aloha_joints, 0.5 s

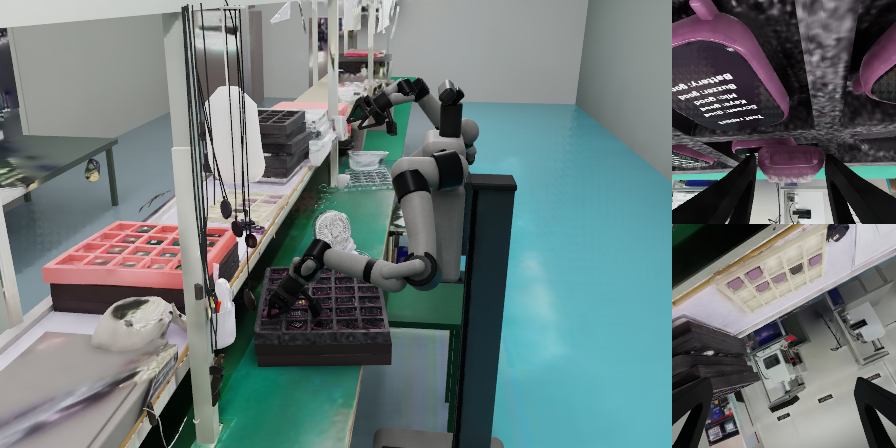R joints 42 72 126 -139 30 -39 -90, 279 -248 562, 79 2 -62, 29 87 39, 89. L joints 8 45 -7 -126 -116 -55 -35, 454 215 114, 57 -2 -82, 4 100 0, 44. Camera 42 1792 968, 14 -93 -34, -99 -15 0
[0.139, 0.783, -0.120, -2.198, -2.018, -0.954, -0.618, 0.49, 0.734, 1.264, 2.195, -2.428, 0.517, -0.679, -1.569, 0.99]

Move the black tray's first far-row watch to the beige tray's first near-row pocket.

[0.135, 0.784, -0.120, -2.193, -2.012, -0.954, -0.619, 0.34, 0.734, 1.264, 2.195, -2.428, 0.517, -0.679, -1.569, 0.99]
